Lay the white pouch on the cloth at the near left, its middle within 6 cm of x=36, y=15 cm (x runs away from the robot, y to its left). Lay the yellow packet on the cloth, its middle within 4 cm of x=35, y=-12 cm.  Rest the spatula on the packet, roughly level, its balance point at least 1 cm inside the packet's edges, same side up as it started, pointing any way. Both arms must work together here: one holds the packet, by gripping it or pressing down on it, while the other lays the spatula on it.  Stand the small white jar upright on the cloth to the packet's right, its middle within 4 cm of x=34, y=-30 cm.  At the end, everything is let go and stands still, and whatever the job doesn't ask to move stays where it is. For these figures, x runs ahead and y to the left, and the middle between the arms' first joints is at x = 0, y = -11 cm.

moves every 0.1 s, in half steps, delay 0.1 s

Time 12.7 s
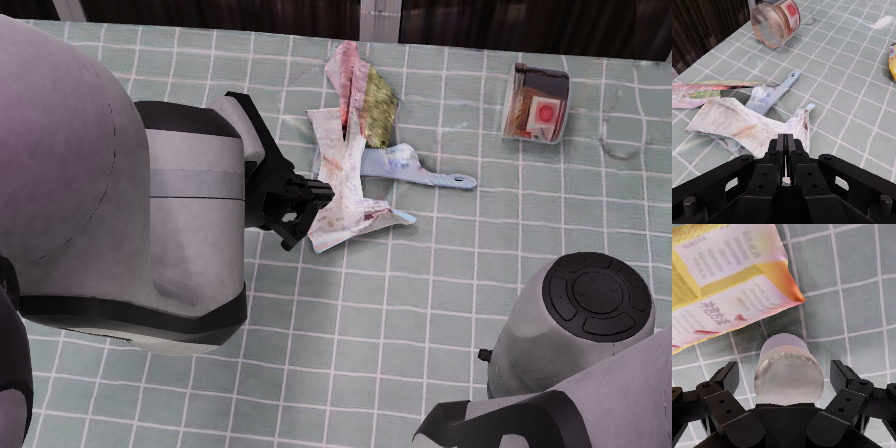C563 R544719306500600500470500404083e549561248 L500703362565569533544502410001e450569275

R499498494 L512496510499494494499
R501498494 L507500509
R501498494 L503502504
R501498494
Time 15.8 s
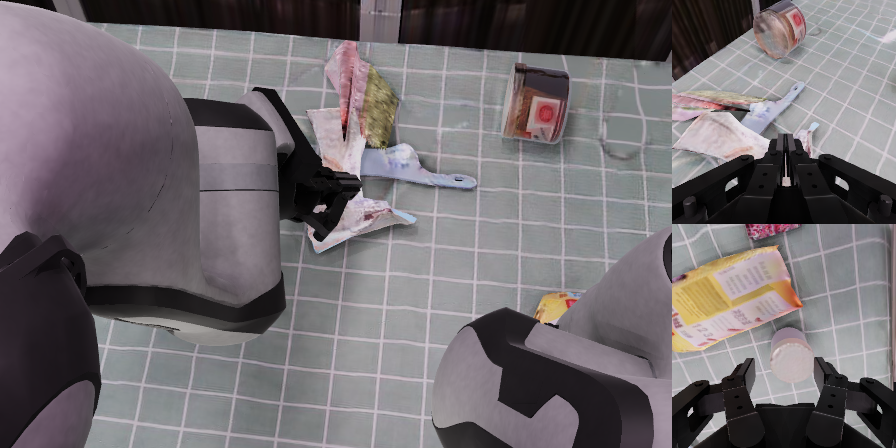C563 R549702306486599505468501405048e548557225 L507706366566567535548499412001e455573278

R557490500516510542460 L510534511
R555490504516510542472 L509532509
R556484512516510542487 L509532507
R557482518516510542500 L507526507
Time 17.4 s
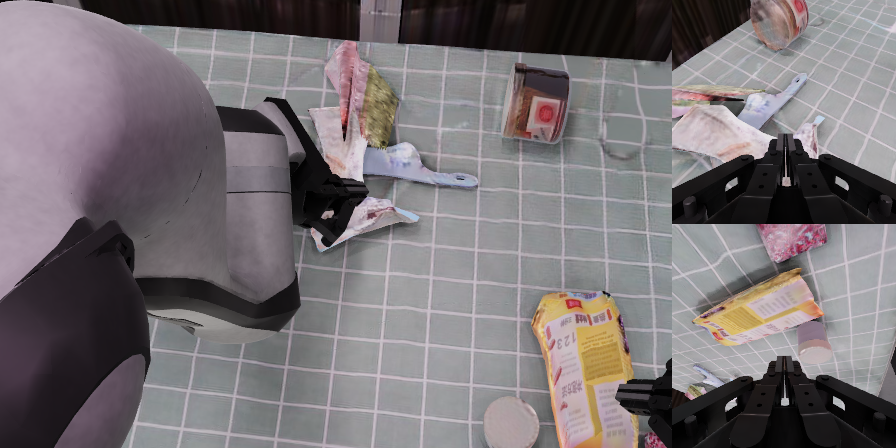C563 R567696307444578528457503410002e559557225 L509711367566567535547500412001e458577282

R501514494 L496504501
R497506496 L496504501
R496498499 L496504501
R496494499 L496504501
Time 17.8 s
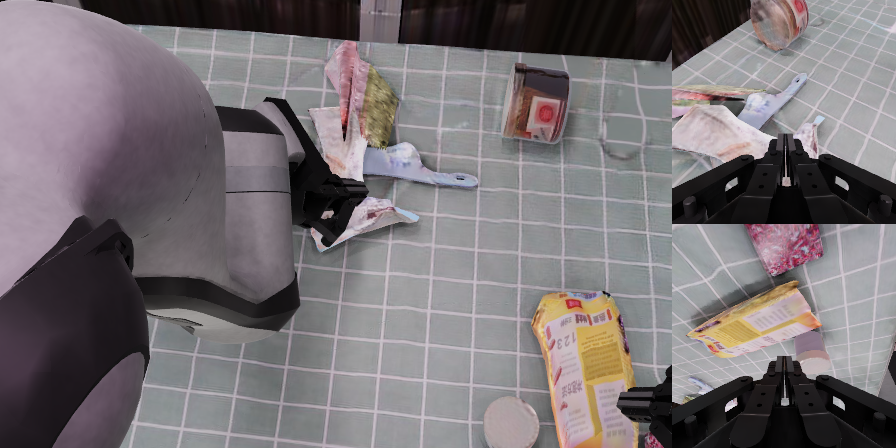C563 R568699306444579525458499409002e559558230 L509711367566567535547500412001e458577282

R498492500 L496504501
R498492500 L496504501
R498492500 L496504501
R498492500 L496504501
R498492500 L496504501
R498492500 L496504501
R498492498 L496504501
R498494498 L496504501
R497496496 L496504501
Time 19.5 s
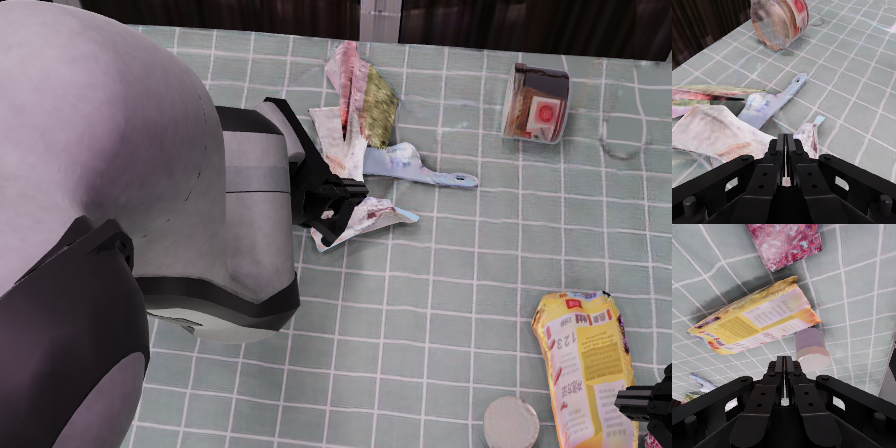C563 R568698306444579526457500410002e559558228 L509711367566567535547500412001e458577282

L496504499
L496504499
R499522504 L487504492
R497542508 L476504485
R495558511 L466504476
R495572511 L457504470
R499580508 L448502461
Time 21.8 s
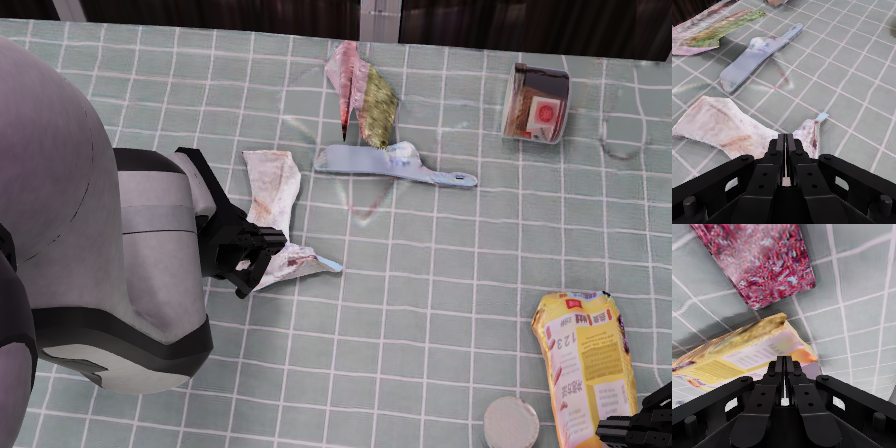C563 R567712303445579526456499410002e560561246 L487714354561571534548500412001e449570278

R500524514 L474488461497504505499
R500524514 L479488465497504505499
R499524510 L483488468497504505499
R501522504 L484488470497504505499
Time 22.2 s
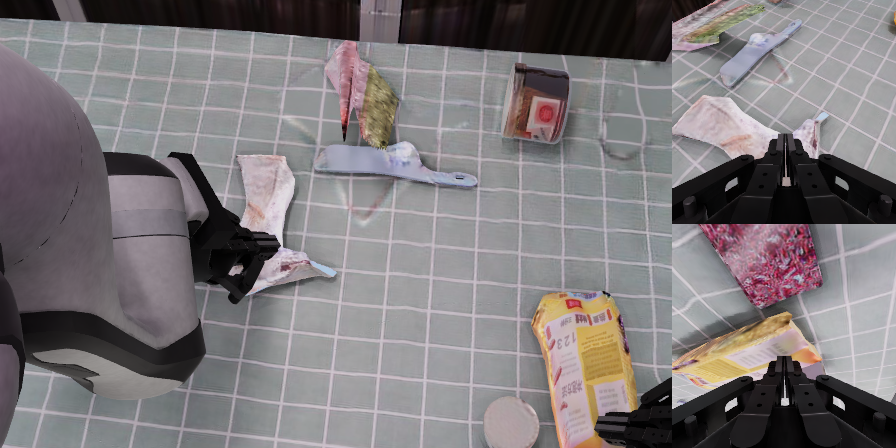C563 R566713304445579527457501410002e559562247 L485714353561572534548500413001e448570277

R502520500 L486488470497504505499
R501516496 L488488471
R501512496 L491488477
R503510494 L496488482
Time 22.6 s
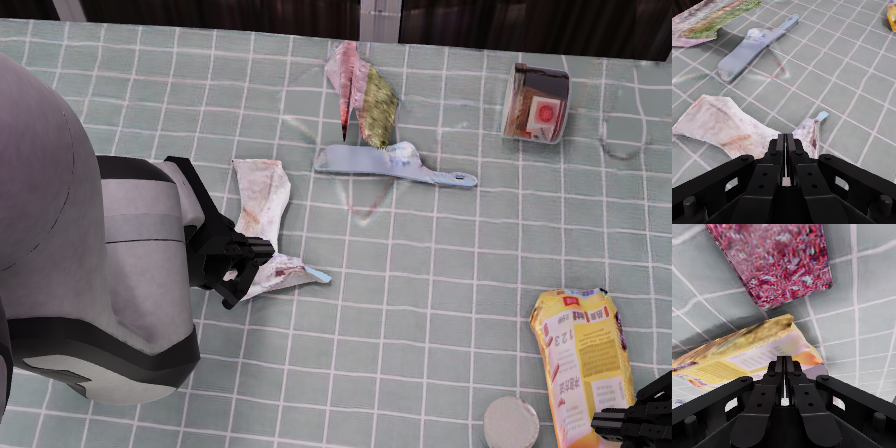C563 R566714305444578526458500409002e560563250 L483714351560573533547501412001e447569276

R503510494 L501490490
R503510494 L506490497
R503510494 L508492503
R503510494 L509494505
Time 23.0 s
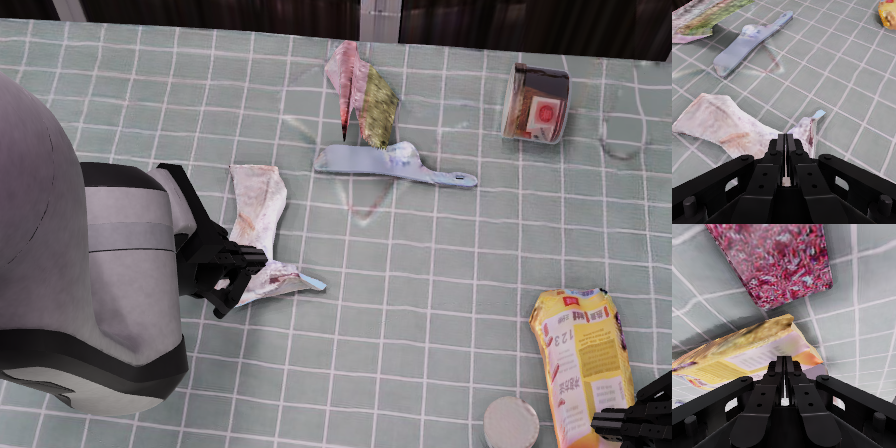C563 R566714305444578526458500409002e560563250 L482713348560574532547500411001e446568274

R503510494 L507496507
R503510494 L505498507
R503510494 L503498508
R503510494 L501500508
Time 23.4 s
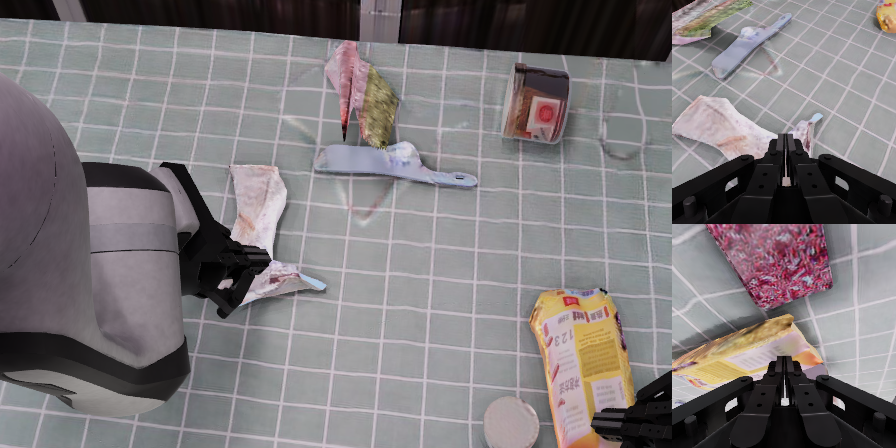C563 R566714305444578526458500409002e560563250 L483712348560574531547500412001e446567274

R503510494 L501500508
R503510494 L501500506
R503510494
R503510494
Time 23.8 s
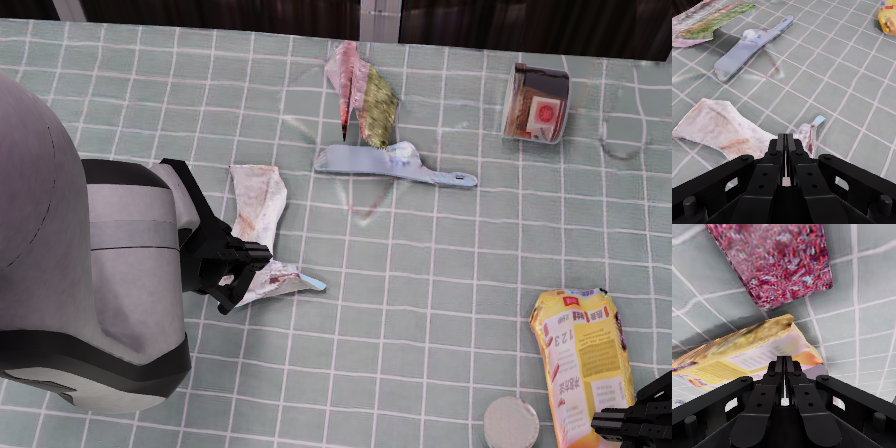C563 R566714305444578526458500409002e559563250 L483712349560573532547500412001e446567274

R503510494 L500504500
R503510494 L500504500
R503510494 L500504500
R503510494 L500504500
R503510494 L500504500
R502510516 L497508496
R501510538 L493512495
R500510559 L480512485
R498512571 L464512475498500502499
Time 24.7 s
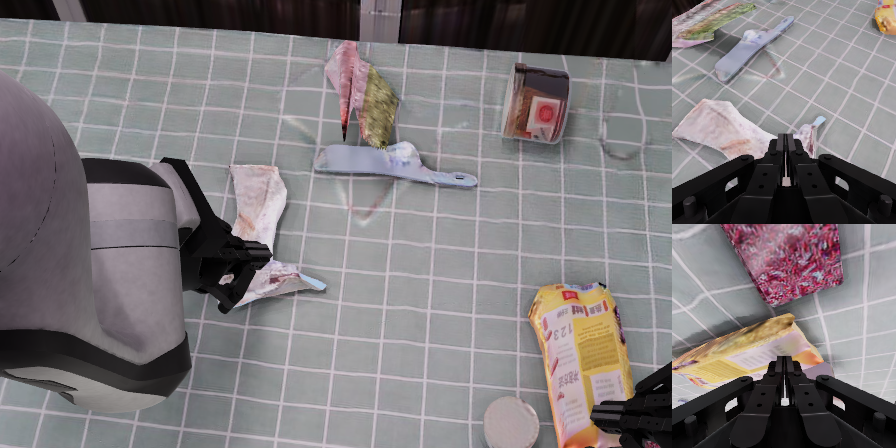C563 R566714308444578527458501409002e559563252 L483712349560573532547500412001e446567274

R494512574 L446512461497502508499
R488512574494504499499 L435508453495506511499
R477512570494504499499 L425502444494508515499
R467512565492504499499 L418498437494508515499
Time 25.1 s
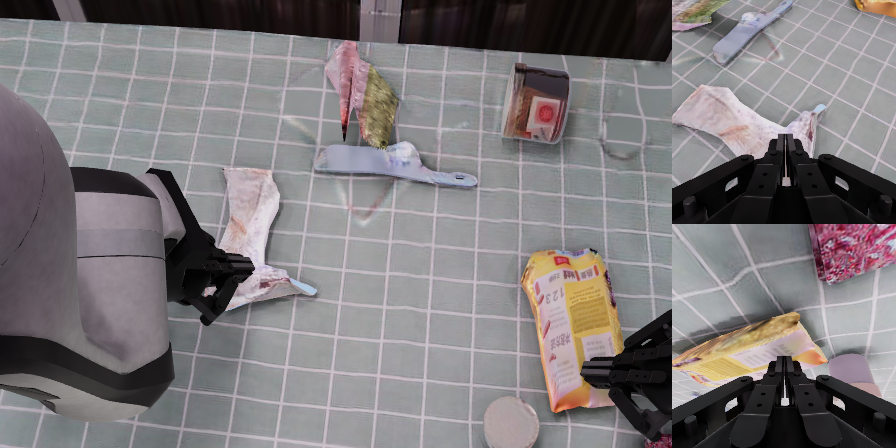C563 R565714320443578528459503409002e558566257 L478714346557577530546500411001e445567273

R453512553492504499499 L416498431492506515499
R445512542492504499499 L415498427492506515499
R437512527492506497499 L417498427490506516499
R433512513491506495499 L419498427492506515499
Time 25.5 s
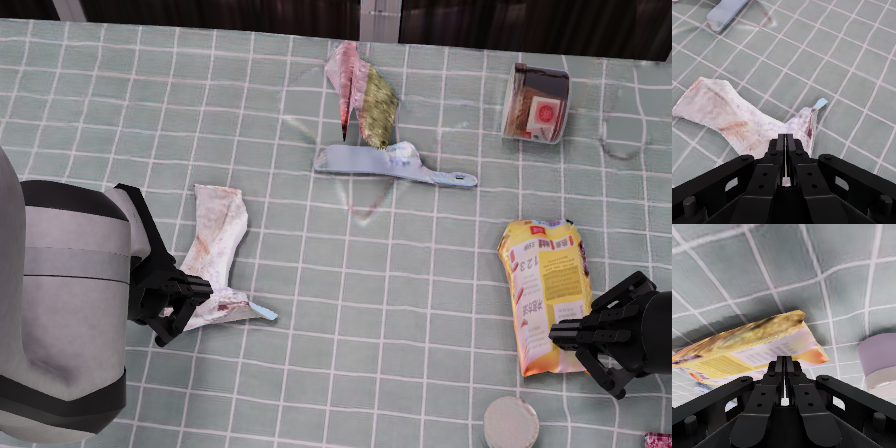C563 R558714329442577528460502409002e556567261 L467714339551583525542501409001e441564270

R429512500491506495499 L421498426492506513499
R426512488491504495499 L423496426492506513499
R424512474491504495499 L423496426492504513499
R422512462489504493499 L423496426492504513499
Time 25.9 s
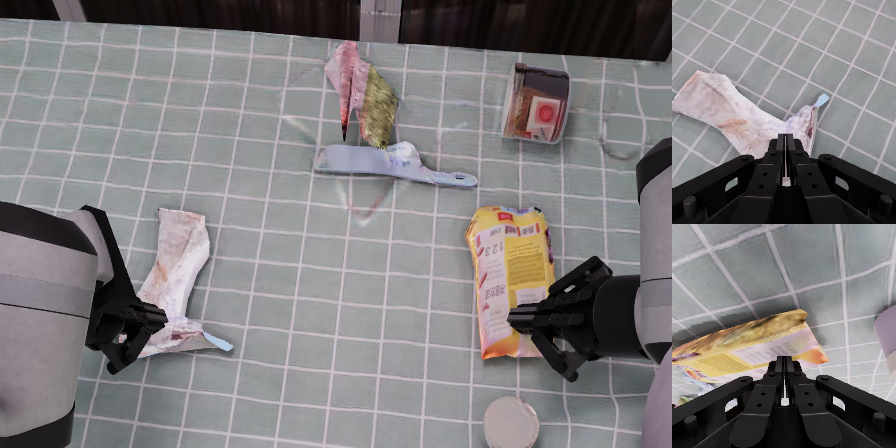C563 R547714333442576529459503409002e552567262 L456714332544588520539502408001e436562266

R420512449489502493499 L423496426492506513499
R418512437489502493499 L425496426492506513499
R419512427489500493499 L432496431491504511499
R422512418489500493499 L440496436493504509499
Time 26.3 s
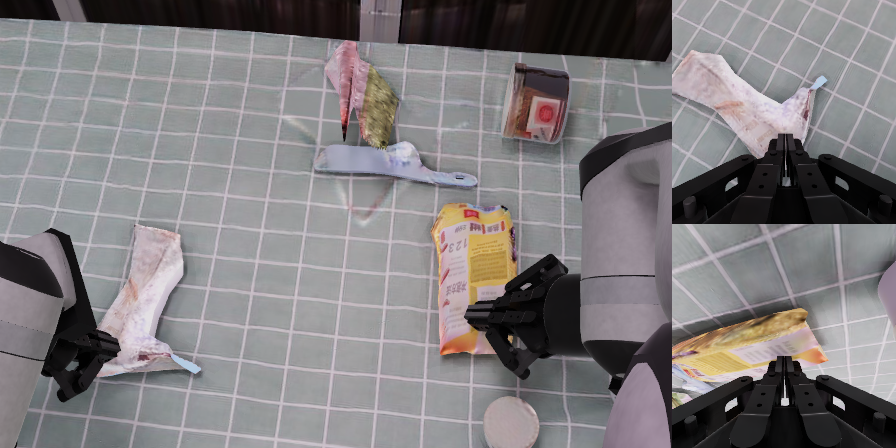C563 R537714333442576530457503410002e549567261 L444715324535592515536501407001e432560262

R427512411489498493499 L461492451497504505499
R431512409491498493499 L475490463
R436510404493496495499 L488490473
R440512401494496497499 L495492478
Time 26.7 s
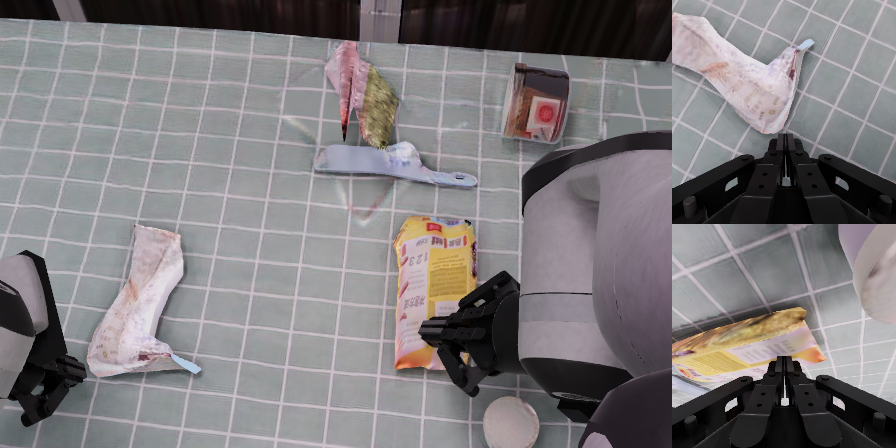C563 R525714329442576530456502410002e545566258 L438715319531594512534500406001e428559259

R443510397496496501499 L499494482
R447510394496496501499 L500494484
R448510392496496503499 L500468486500502500499
R448510388497494505499 L500442486498506502499
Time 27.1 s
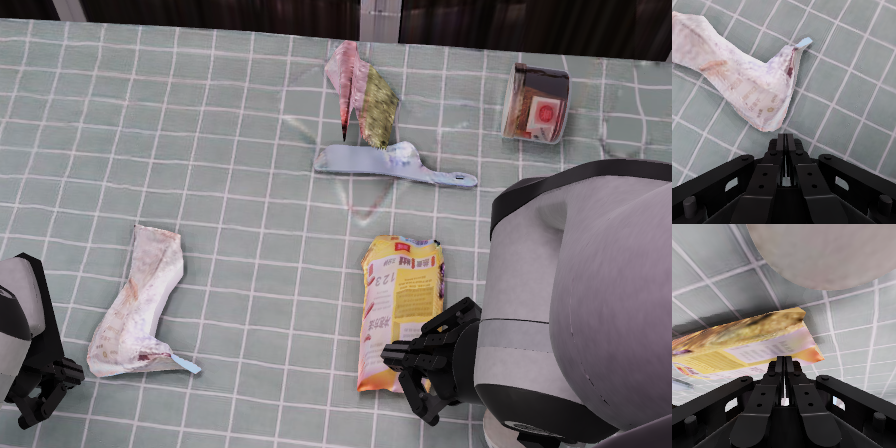C563 R516714322440574532455502411002e543565256 L437715318531595511533500406001e427559257

R447510384497494506499 L511410494500506502499
R449510382497494506499 L524388501504508501499
R453510381497494506499 L556388512506510501540
R457510381497494505499 L584400521505512503540
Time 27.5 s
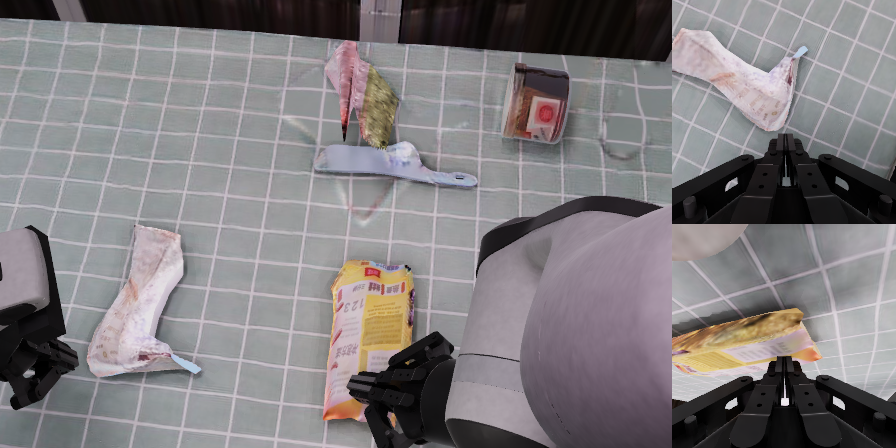C563 R507714314437570534455502411002e542564254 L439705320527596507529499404002e421557246

R466510390496494503499 L607426529501516508540
R476510398496492501499 L622450537497518510540
R488510415494492499499 L628466547494518513527
R498510430494494497499 L631474554492518513514
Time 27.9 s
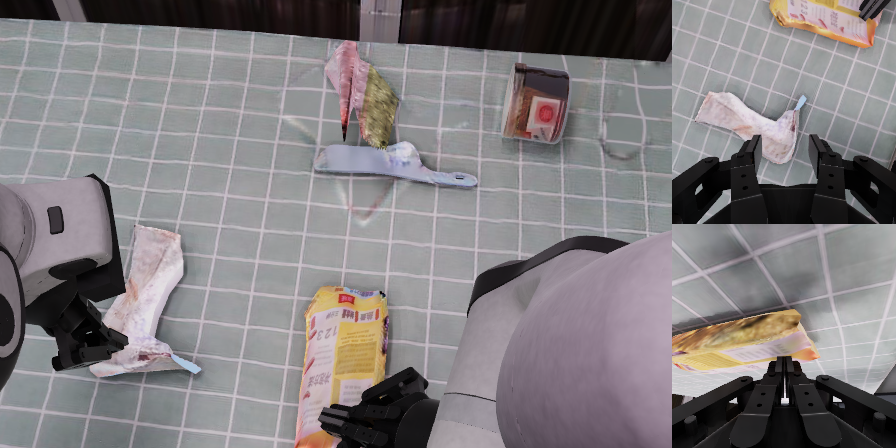C563 R501714307434566535455502411002e540563252 L454691326524597510522505403049e422557233

R506510439493494495499 L636482560490518514500
R508510442493496495499 L638488563490518512500
R508510442493494495499 L641494567488516512500
R508510442493494495499 L641498569488516512500
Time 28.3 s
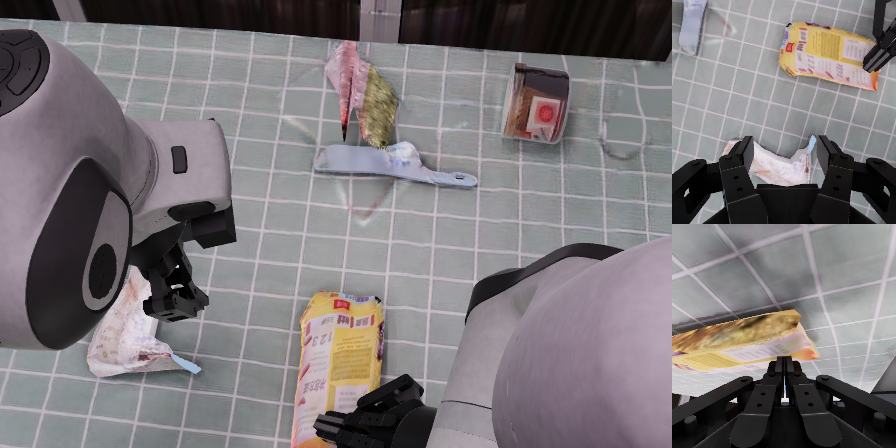C563 R500714306433566535456502410002e540563251 L473684334519598509513506401056e427557240

R508510442493494495499 L640504573488516514500
R508510442491494495499 L640510577490518514500
R508510442491496495499 L641518581490518514500
R508510442491496495499 L641524583490518514500
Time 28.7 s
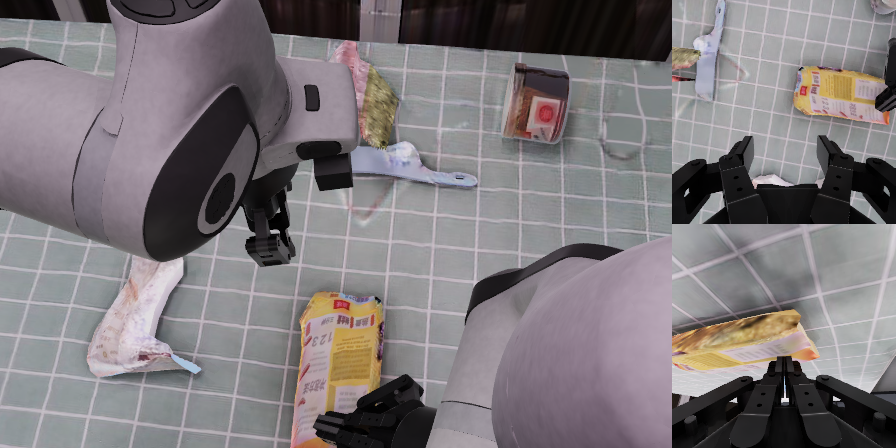C563 R500714306433566535456502410002e540563251 L493680345513599507504506400056e435559253

R508510442491496495499 L639532585488518514500
R508510442491496495499 L640538587488516514500
R508510442491496495499 L636546590490516514500
R508510442491496495499 L634550592490516516500
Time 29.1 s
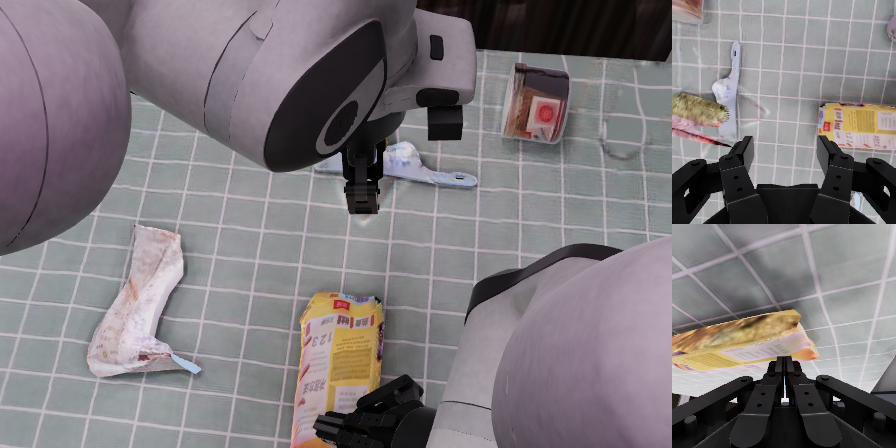C563 R500714306433566535456502410002e540563251 L512681356507600504495505400056e444565269

R508510442491496495499 L615566587492514513500
R508510442491496495499 L599580583491512511500
R508510442491496495499 L571596575493508507500
R508510442491496495499 L548608568493504505500
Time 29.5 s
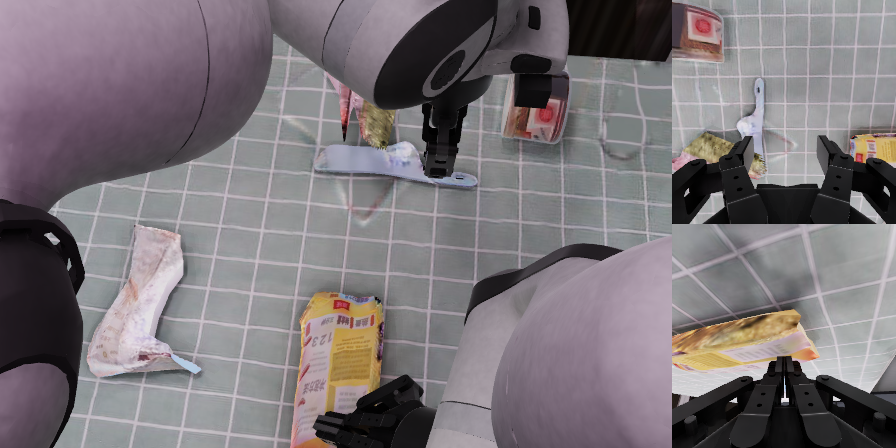C563 R500714306433566535456502410002e540563251 L529687368502600503488503401056e454577284

R508510442491496495499 L528604557493502505500
R508510442491496495499 L519596548495502505500
R508510442491496495499 L515574536497502505500
R508510442491496495499 L514556526
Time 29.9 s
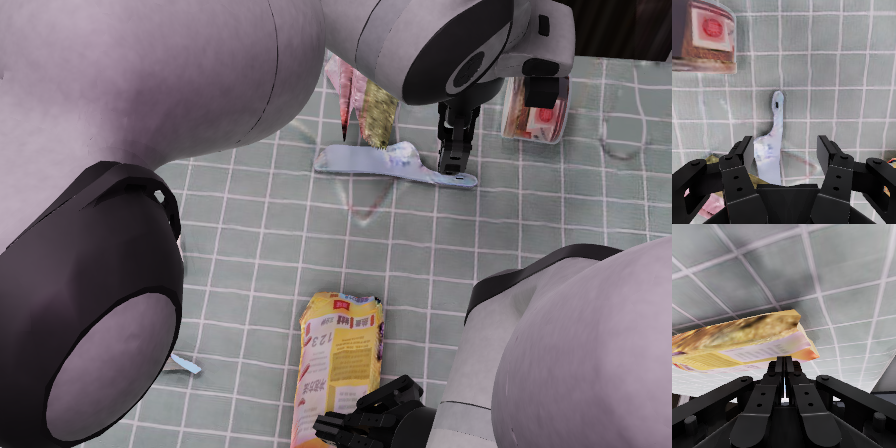C563 R500714306433566535456502410002e540563251 L533701376501600501488501401056e460588293

R508510442491496495499 L512534514
R508510442491496495499 L509520507
R508510442491496495499 L505514503
R508510444493496495499 L502512502
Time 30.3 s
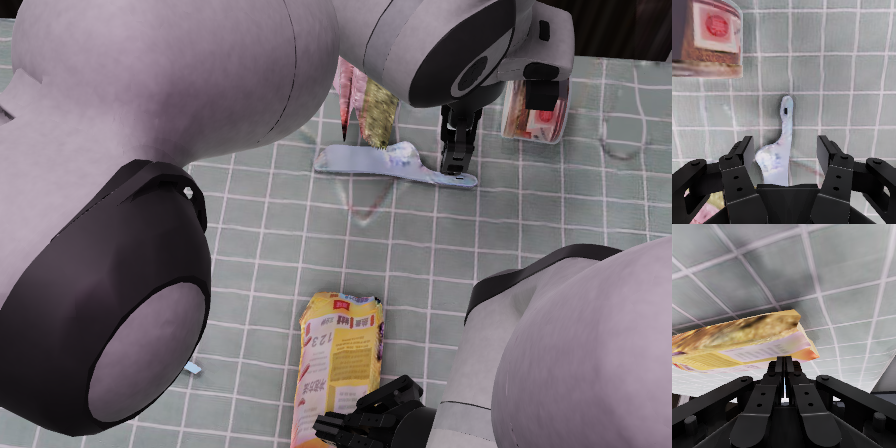C563 R500714306433566535456502410002e540563251 L534705378501600501488501401056e462592296

R508510444491496495499 L500514500
R508510444493496495499 L500514500
R508510444493494495499 L500512498
R508510444493494495499 L500508500
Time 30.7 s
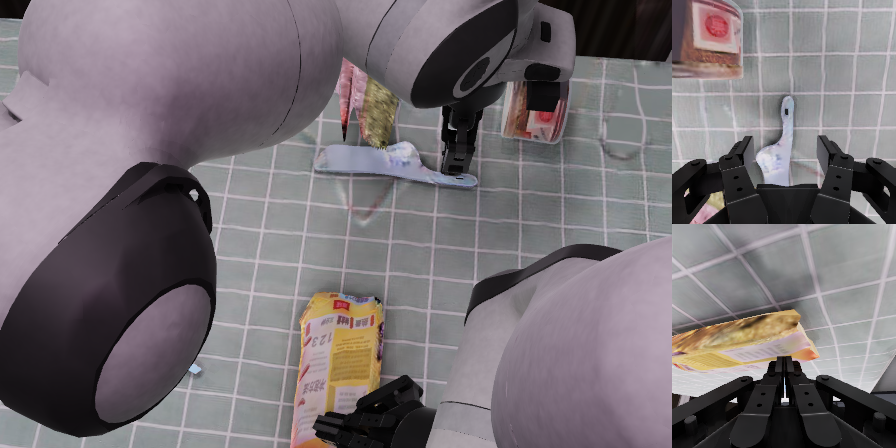C563 R500714305433566535456502410002e540563251 L534706378500600501488501401056e463593296

R508510444493494495499
R508510444491494495499
R508510444491494495499 L498496500
R508510444491494495499 L500496498
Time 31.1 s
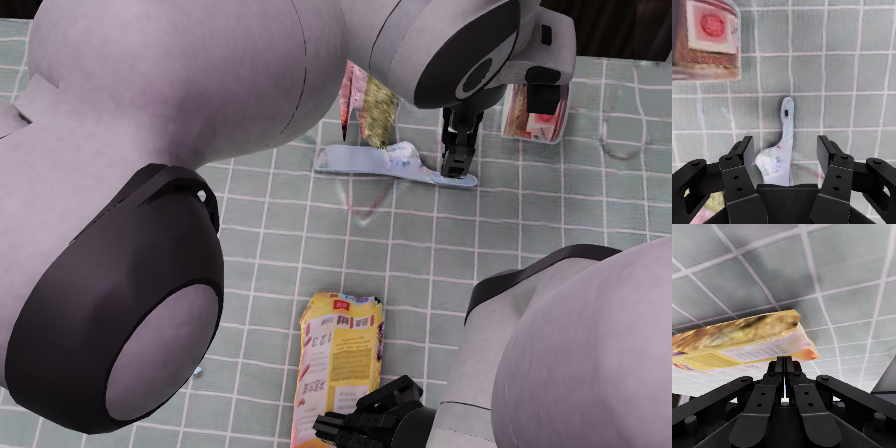C563 R500714305433566535456502410002e540563251 L535707378499600500487500401056e463594297

R510510444491494495499
R510510444491494495499
R510510444491494495499
R510510444491496495499
R510510444491494495499
R510510444491494495499
R510510444491496495499
R510510444491496495499
R510510444491496495499
R510510444491496495499
R510510444491496495499
R510510444491496495499
R510510444491496495499
R510510444491496495499 L500520500
R510510444491496495499 L500542502498502500500
R510510444491496495499 L502542502
R510510444491496495499 L505552505
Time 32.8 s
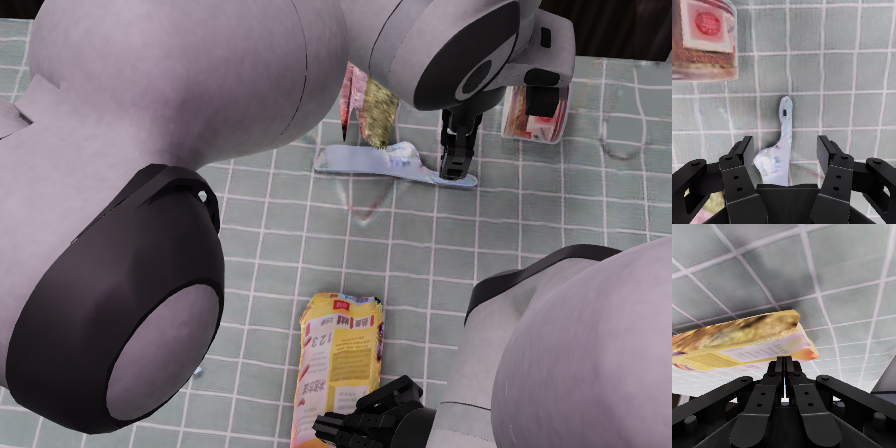C563 R500714305433566535456502410002e540563251 L534708378499600499486499401056e464595297

R510510444491496495499 L508556511
R510510444491496495499 L510550515503502495500
R510510444491496495499 L510546517503502495500
R510510444491496495499 L508542517
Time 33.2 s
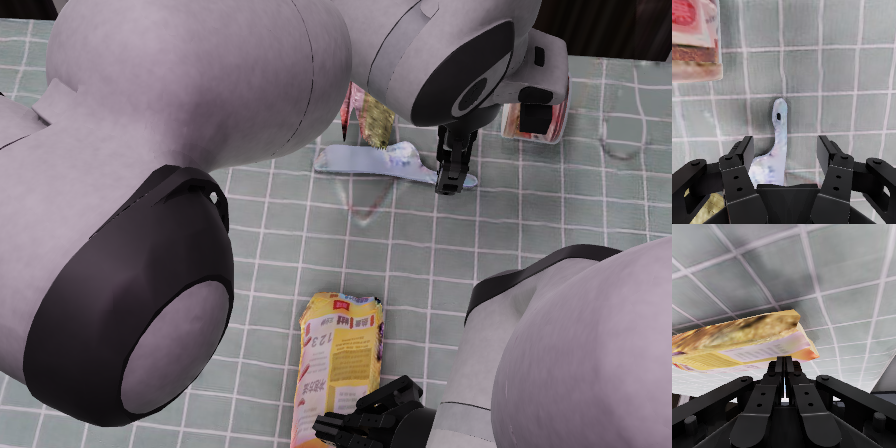C563 R500714305433566535456502410002e540563251 L534714377498600498486498401056e464597298

R510510444491496495499 L506536517
R510510444491496495499 L504532516
R510510444491496495499 L504530514
R510510444491496495499 L504524516
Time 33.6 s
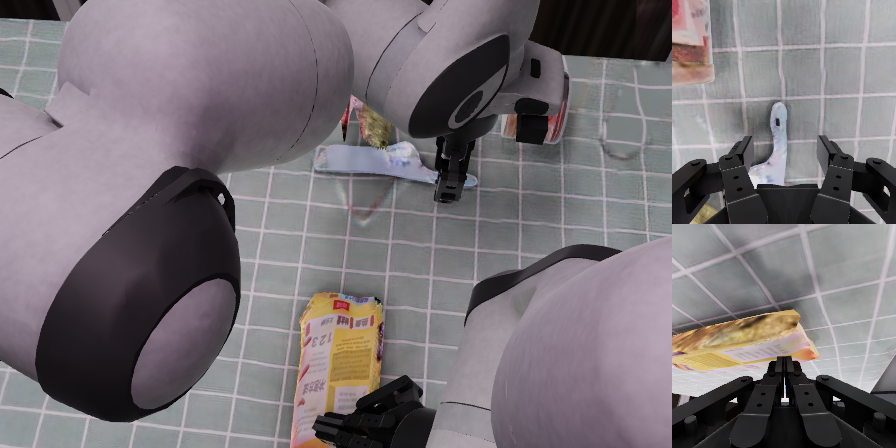C563 R500714305433566535456502410002e540563251 L534718376499600498485498401056e465599299

R510510444491496495499 L502526512
R510510444491496495499 L499528510
R510510444491496495499 L499524510
R510510444491496495499 L502522512
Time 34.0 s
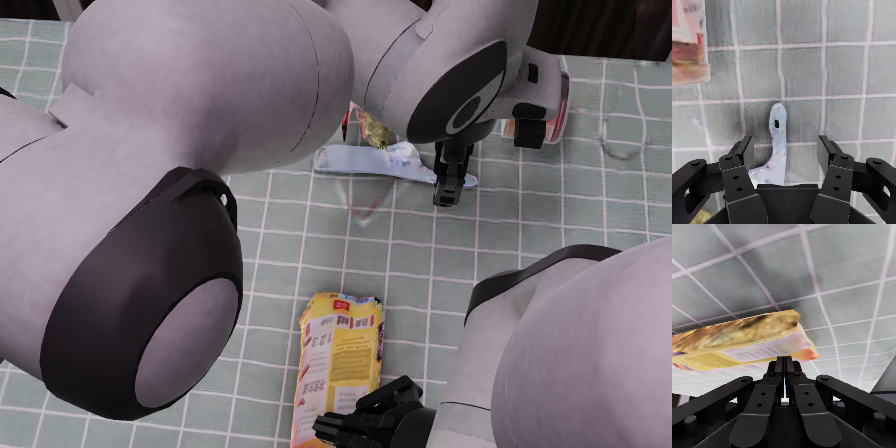C563 R500714305433566535456502410002e540563251 L534720376499600498485498401056e465599299

R510510444491496495499 L502518512
R510510444491496495499 L504514514
R510510444491496495499 L504514514
R510510444491496495499 L504514514
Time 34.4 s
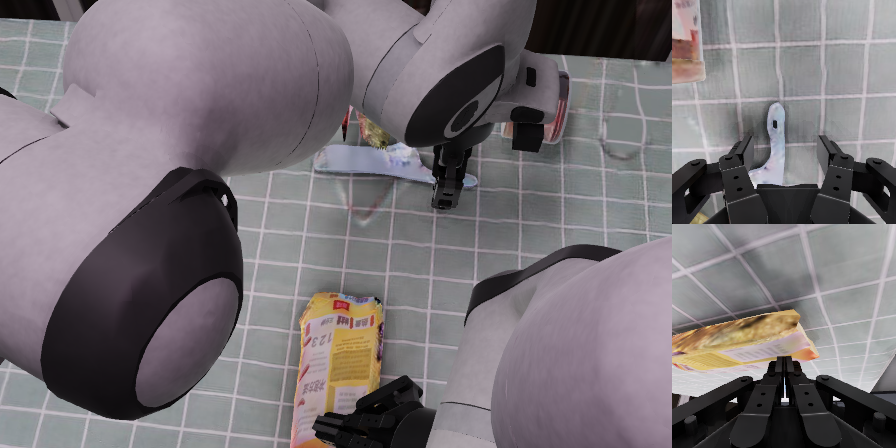C563 R500714305433566535456502410002e540563251 L533720376499600498485498401056e465600299

R510510444491496495499 L502514512
R510510444491496495499 L501510510502502500460
R510510444491496495499 L501506506502500500460
R510510444491496495499 L503500506502500500460
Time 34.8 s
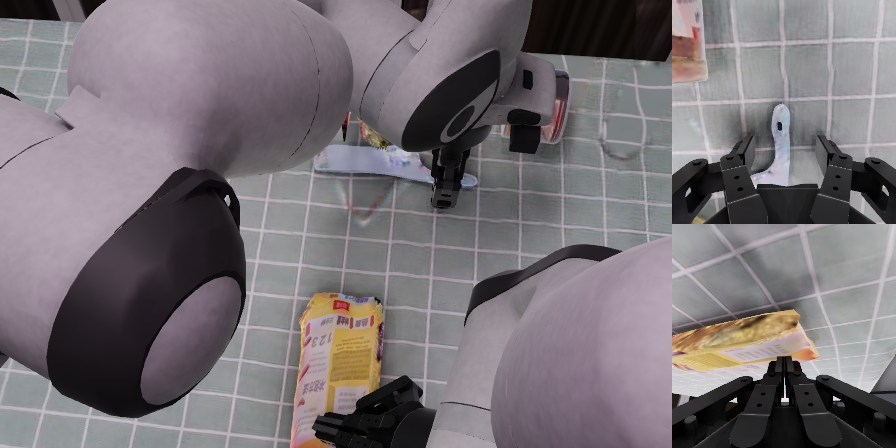C563 R500714305433566535456502410002e540563251 L534722377500600499485499401046e465600300

R510510444493496495499 L502502498500500502461
R510510444493496495499 L501502494498500502477
R510510444493496495499 L499500492498500502485
R510510444493494495499 L501500492498500502485
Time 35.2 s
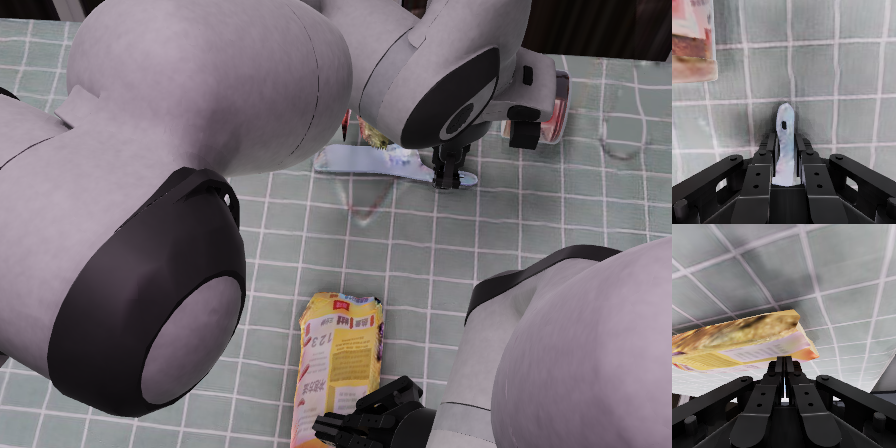C563 R500714305433566535456502410002e540563251 L534721378500600500485501401015e465600300

R510510444493494495499 L499500492498500502485
R510510444491494495499 L499500492
R510510444491494495499 L499500492
R510510444491494495499 L499500492
R510510444491494495499 L499500492
R510510444491494495499 L499500494
R510510444491494495499 L499500494
R510510444491494495499 L499500494
R510510444491494495499 L497500494
R510510444491494495499 L497500496
R510510444491494495499
R510510444491494495499
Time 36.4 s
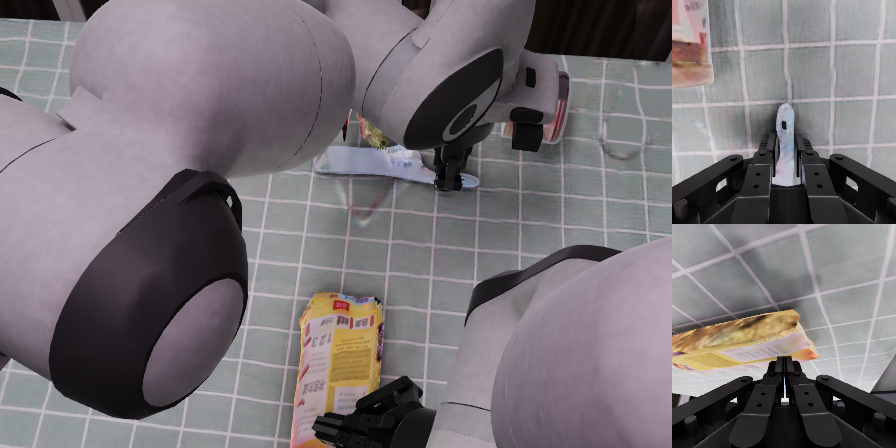C563 R500714305433566535456502410002e540563251 L534721377500600500484500401015e465600299

R510510444491494495499
R510510444491494495499 L496486488
R510510444491494495499 L495472478500496500490
R510510444491494495499 L488460461500486500490
R510510444491494495499 L485446448500478500490
R510510444491494495499 L476432433502466498490
R510510444491494495499 L469424424502456498490
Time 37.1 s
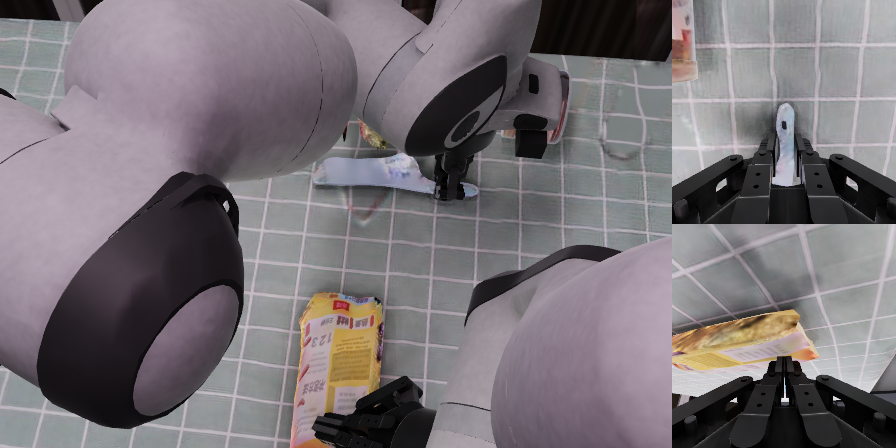C563 R499714305433566535456502410002e540563251 L533719373498600499490498401015e465597297

R510510444491494495499 L462426414503450495490
R510510444491494495499 L459434411503446494490
R510510444491494495499 L457446407503444494490
R511510446491494495499 L457456407503442494490
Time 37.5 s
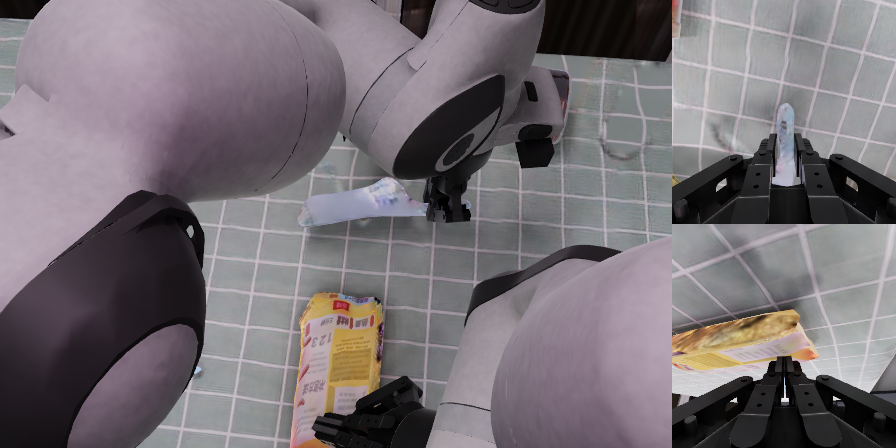C563 R499714305433566535456502410002e540563251 L529712362496600499512499401015e462586289

R511510446491494495499 L457466409503442492490
R511510446491494495499 L459470411503442492490
R511510446491494495499 L460474417503444492490
R511510446491496495499 L463474420505446491490
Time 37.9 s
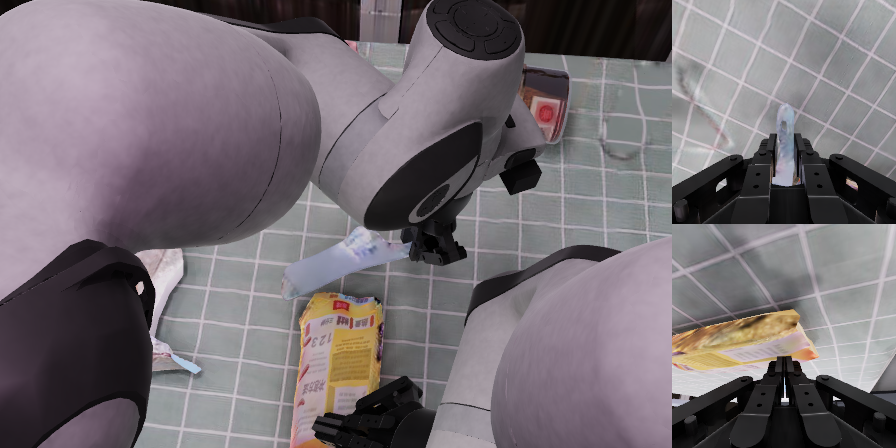C563 R499714305433566535456502410002e540563251 L522709349496600498538500408015e459577281

R511510446491496495499 L471474437505456491490
R511510446491496495499 L479476452505466491490
R511510446491496495499 L490476471503476492490
R511510446491494495499 L498480488503484490490
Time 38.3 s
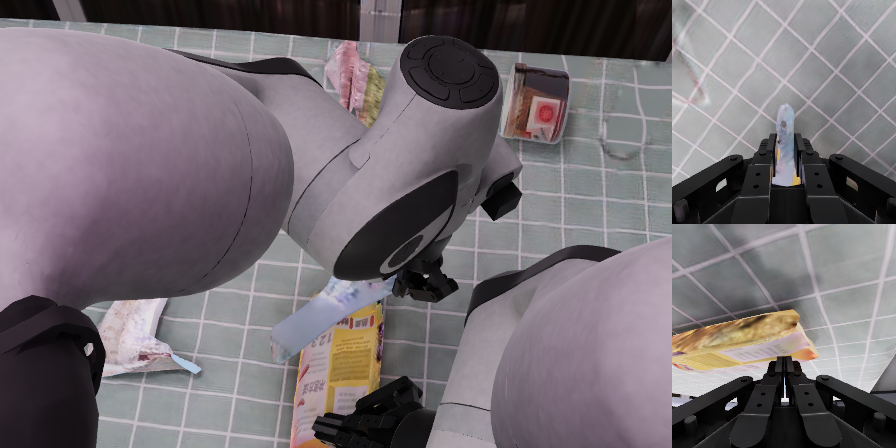C563 R499714305433566535456502410002e540563251 L517708340495600499555502417015e457572275

R511510446491496495499 L504482497503490490490
R511510446491496495499 L506486501503492490490
R511510446491496495499 L508486499503492492490
R511510446491496495499 L508486499503492492490
